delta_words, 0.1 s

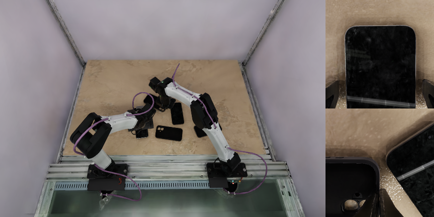R 30 950 546, 9 99 10, 87 -3 -49, 1. L -120 955 431, -7 93 36, 99 1 16, 88. Camera 970, 1 87 49, 100 -1 0

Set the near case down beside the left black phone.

R left 2 up 2 away 1 tipleft 1 open 30 L tipaway 0 open 1
